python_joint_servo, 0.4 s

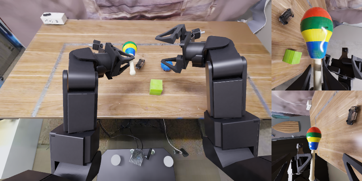R joints -20 9 7 -115 -75 -51 68, 556 -86 213, 48 80 -37, -12 -36 -93, 99. L joints 15 4 -9 116 58 51 -73, 532 28 190, 47 -79 -38, 18 -34 92, 22. Torso joints 13. Base. Camera 218 21 513, 50 -3 -87, -2 -100 2
right.servo_j([-0.344, 0.165, 0.124, -2.012, -1.311, -0.896, 1.186])
right.gripper.move(0.099)
left.servo_j([0.255, 0.068, -0.149, 2.029, 1.016, 0.896, -1.282])
left.gripper.move(0.022)
torso.move(0.013)
base.move(0.000, 0.000, 0.000)

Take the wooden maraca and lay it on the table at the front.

right.servo_j([-0.344, 0.125, 0.112, -2.000, -1.328, -0.915, 1.176])
left.servo_j([0.253, 0.066, -0.182, 2.039, 1.123, 0.922, -1.193])
left.gripper.move(0.000)
